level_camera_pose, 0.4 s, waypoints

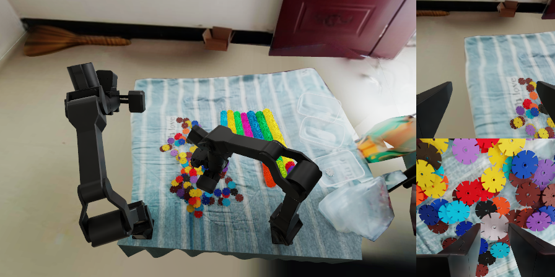R 27 810 372, -1 100 -1, 44 1 90, 25. L -272 562 525, 5 63 78, 100 -1 -5, 86. Camera 862, 0 83 55, 100 0 0
R507703343499600499544501590025 L432641381505563578600499495086

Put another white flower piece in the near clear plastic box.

R544695345500600499568501573021
